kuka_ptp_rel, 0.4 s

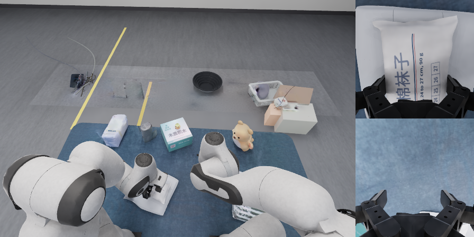R joints 31 -28 -13 -167 -9 140 90, 304 -136 161, 0 0 -100, -95 30 0, 85. L joints -46 -7 27 -175 17 168 28, 266 134 44, 0 0 -100, -95 31 0, 85. Camera -81 -17 1072, 63 3 -78, 5 -100 0

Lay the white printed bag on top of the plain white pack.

L: PTP_REL {A1 3.83, A2 -13.05, A3 -1.98, A4 -0.24, A5 4.30, A6 -12.82, A7 -2.28}
L: GRIP(85.0)
